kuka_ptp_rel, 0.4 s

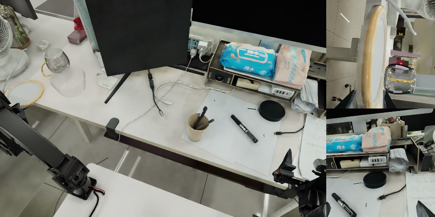R joints 0 0 1 -1 -4 5, 246 -291 179, 100 7 -4, 6 -99 -8, 88. L joints 83 136 48 77 51 -82, 185 736 7, 84 51 -16, 13 9 99, 27. Camera -137 -28 726, 58 23 -78, 36 -93 0

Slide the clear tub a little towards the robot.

L: PTP_REL {A1 2.77, A2 -4.16, A3 -4.51, A4 -4.07, A5 2.79, A6 3.94}
L: GRIP(28.0)
